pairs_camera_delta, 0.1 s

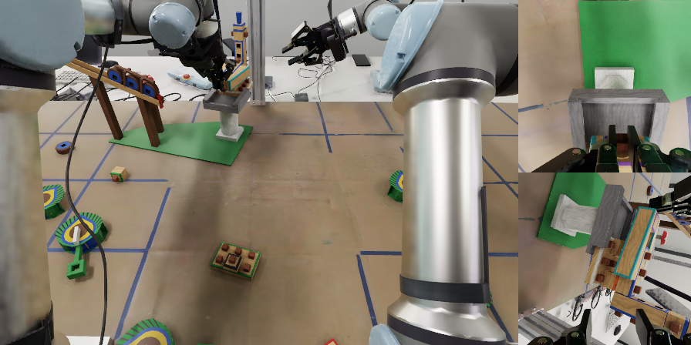R 92 -366 914, -86 30 41, -50 -52 -69, 43. L -118 -256 848, 10 51 85, -96 -18 22, 13. Camera 587, -1 -75 -67

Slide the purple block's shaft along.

R: position x=+0 y=+0 z=+0 grip=+1 | L: position x=-2 y=+1 z=-4 rotation rx=+0.0 ry=+0.0 rz=+0.0 grip=-13
